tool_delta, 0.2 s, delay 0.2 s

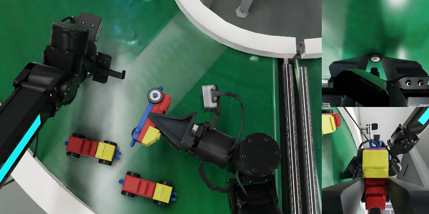R -12 615 132, -90 0 44, 0 -100 0, 31. L -145 738 297, 16 84 53, -96 0 29, 27. Camera 750, 0 97 24, 100 0 0

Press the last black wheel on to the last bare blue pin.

R500500500500500500486 L499501501499500499487
